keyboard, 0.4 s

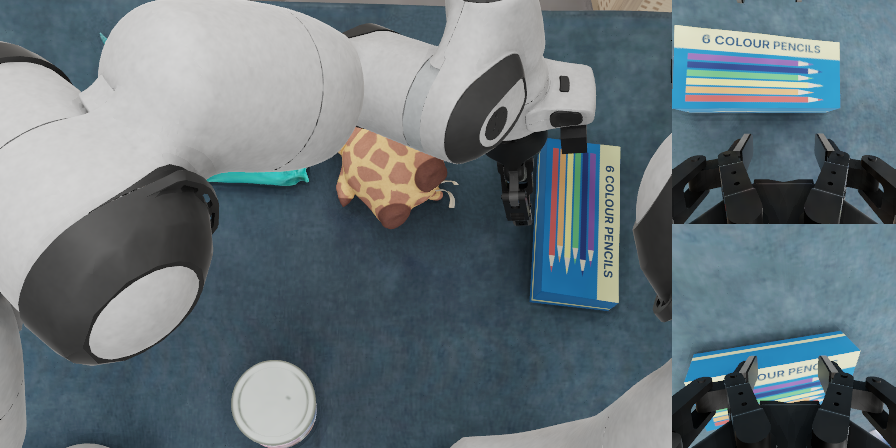R 393 933 324, -34 92 -19, -13 -24 -96, 55. L 224 911 338, 28 92 -27, -14 -24 -96, 56. Camera 1027, 0 95 31, 100 0 0

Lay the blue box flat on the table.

R> f1 L> a1 f4
